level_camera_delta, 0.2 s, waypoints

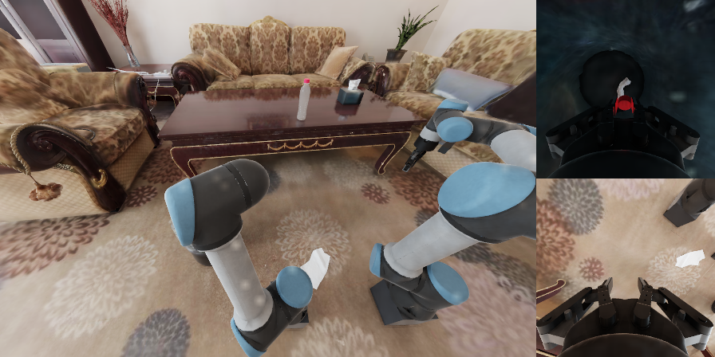R 690 499 642, 1 100 0, -80 1 -60, 51. L -297 854 444, 12 98 -16, 81 -19 -55, 27. Camera 972, 1 68 74, 100 -1 0

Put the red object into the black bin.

R501501500500500501499 L502537496499500499473
